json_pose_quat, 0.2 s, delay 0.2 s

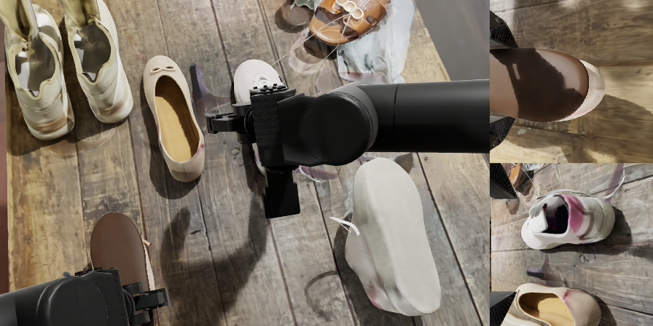R 582 -11 153, 56 -2 -83, 5 100 1, 105. L 341 227 73, 21 -2 -98, 0 100 -2, 74. Camera 154 94 964, 39 -9 -92, -23 -97 0
{"right": {"position": [0.582, -0.011, 0.153], "rotation": [0.293, 0.026, 0.956, -0.003], "gripper": 0.105}, "left": {"position": [0.341, 0.227, 0.073], "rotation": [0.105, 0.000, 0.994, -0.008], "gripper": 0.074}}

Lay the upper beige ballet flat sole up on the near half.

{"right": {"position": [0.581, -0.034, 0.138], "rotation": [0.295, 0.011, 0.955, -0.003], "gripper": 0.103}, "left": {"position": [0.341, 0.227, 0.051], "rotation": [0.106, 0.001, 0.994, -0.008], "gripper": 0.032}}
